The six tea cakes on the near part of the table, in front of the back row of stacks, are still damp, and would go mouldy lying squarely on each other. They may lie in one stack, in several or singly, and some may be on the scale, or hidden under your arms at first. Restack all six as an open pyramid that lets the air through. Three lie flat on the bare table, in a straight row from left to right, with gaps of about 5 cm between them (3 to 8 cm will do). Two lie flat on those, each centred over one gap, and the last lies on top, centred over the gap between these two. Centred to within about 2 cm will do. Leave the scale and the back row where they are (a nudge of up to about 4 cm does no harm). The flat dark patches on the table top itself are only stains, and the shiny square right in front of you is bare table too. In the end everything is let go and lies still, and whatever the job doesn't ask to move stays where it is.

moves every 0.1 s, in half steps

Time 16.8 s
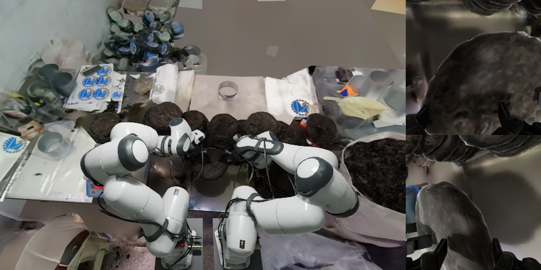C558 R532797388439579501578560483065e597664304 L502800387533593484594466492090e436658325

R355558450495488512500 L526564467503492488500
R353560452495488514500 L528568470503492486500
R355558456497490516500 L531570472503494486500
R360560460497490516500 L535572476501492486500e483546561
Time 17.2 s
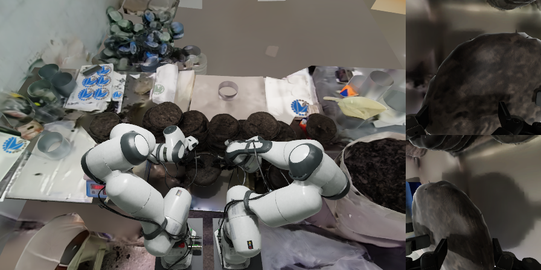C558 R523808385441581498580558484065e596667318 L493811384532594485594467494090e436660328

R366562461497492518500 L537576478501492486500
R370562463497492518500 L541578478501492486500
R376566465499490516500 L545582481501492488500
R380570467499490516500 L547584483503492488500
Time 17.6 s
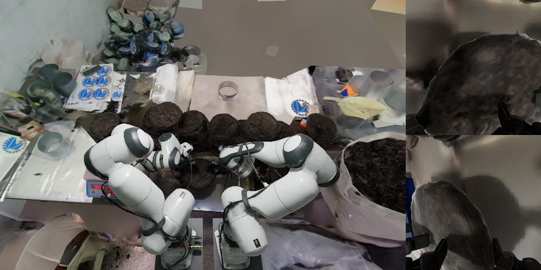C558 R515820382441581497580558486065e596675332 L486823381531594486595468496090e434665335

R388560470499490514500 L555574487503494488500
R396550472499490514500 L566566490503494486500
R402538473501492514500 L574556494503496486500
R406528475501492516500 L582548497503498486500
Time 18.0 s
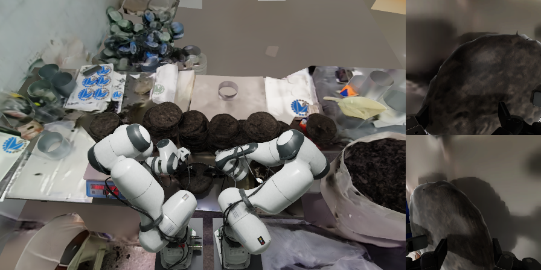C558 R511833381441581496580558486065e596686343 L482835380532594487595468498090e432673343

R408522475501492516500 L588542497503498486500
R408514475501492516500 L590536497503498488500
R406508475501492516500 L592530497505498488500
R404502473501492516500 L594524495505498488500
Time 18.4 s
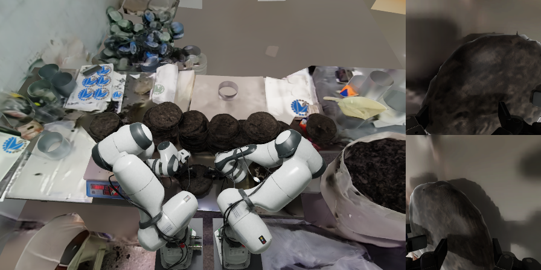C558 R512840381441581497580558486065e596692347 L482841380532594487595468498090e432678348

R402496471499490516500 L594520493503498486500
R402492471499490516500 L592514493503496486500
R402488471501490516500 L592512493503496486500
R406486471501490514500 L588510493505498488500
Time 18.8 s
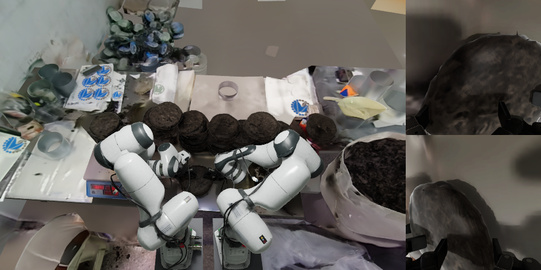C558 R512843381441581496580558486065e596695348 L482844380532594486595467499090e432681350

R408486471501490514500 L586508493505498488500
R408480471501490514500 L586502493503498490500
R412480471501490514500 L582502493503498490500
R416482471501490514500 L578504492503498490500
